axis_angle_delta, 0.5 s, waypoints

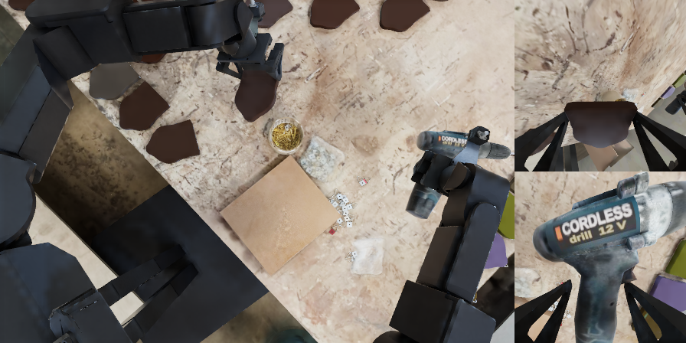R 636 -148 105, 19 11 -97, 50 -86 0, 76. L 453 248 111, 13 -43 -89, 61 -67 42, 92. Camera 287 20 819, 6 8 -100, 82 -58 0

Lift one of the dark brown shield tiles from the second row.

right position: 1.4 -0.4 -4.7; rotation: 0.30 -0.63 -0.72 1.7; gripper: 3.6
left position: 4.9 -8.5 3.1; rotation: -0.84 -0.46 0.28 14.2; gripper: 7.7
